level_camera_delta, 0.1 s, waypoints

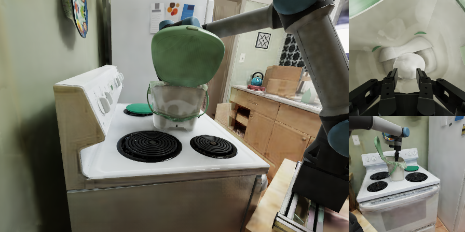R -1 136 816, 17 97 -19, -97 20 14, 34. Camera 321, 3 32 95, 100 -10 0

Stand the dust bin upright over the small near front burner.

R511442518508557497499
